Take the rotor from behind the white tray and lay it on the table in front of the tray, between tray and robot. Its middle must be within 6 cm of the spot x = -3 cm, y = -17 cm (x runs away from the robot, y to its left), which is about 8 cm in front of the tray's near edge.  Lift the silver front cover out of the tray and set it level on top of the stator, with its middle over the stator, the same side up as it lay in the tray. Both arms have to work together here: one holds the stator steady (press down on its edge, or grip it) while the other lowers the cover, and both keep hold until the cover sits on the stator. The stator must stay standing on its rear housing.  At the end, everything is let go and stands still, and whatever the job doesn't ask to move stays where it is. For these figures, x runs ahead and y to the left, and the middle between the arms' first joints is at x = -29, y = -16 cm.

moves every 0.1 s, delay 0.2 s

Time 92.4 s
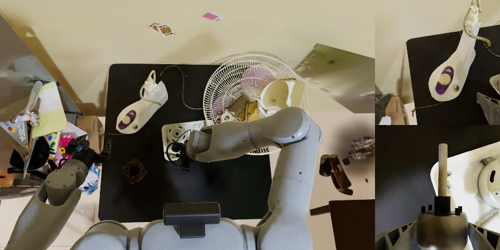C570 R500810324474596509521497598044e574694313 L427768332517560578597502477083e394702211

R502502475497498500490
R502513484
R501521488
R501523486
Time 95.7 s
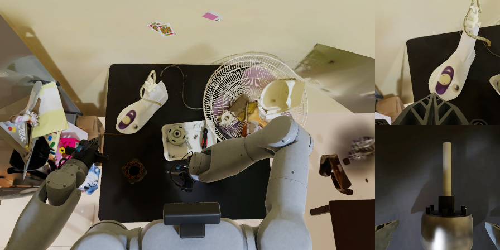C570 R502827308474597505518500598082e572706312 L427768332517560578597502477000e394702211

R500473500 L509518485
R499466507500505500500 L513526478500500499500e510511485
R498465513500510500500 L514528476e512514482
R498473511501509500500 L510519483
R497484519501510500500 L509519484501499498500
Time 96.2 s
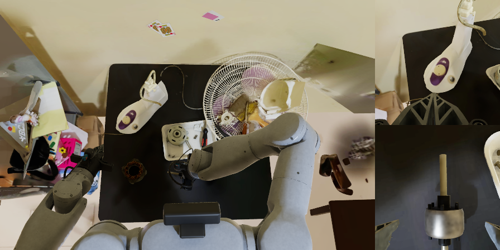C570 R502815310475597506525501597082e575701312 L432777324518559579597503476000e396704208

R496491528499513500500 L510524481
R496494528500511500500 L509523481e509509489
R497498529501512500500 L509522481e511511488
R496501532500514500500 L510523481501499499500
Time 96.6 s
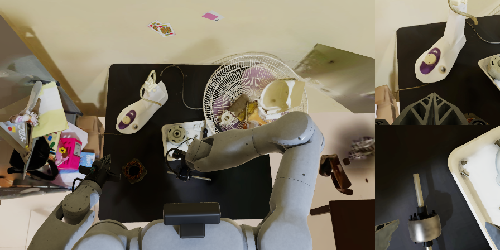C570 R500810319477597510540500592082e577699312 L436785318518558580597502476000e399707204

R496501526500511500500 L509521483
R495502526500511499500 L510521483
R494503530500513499500 L511523481501499499500
R495501526500510500500 L509521483
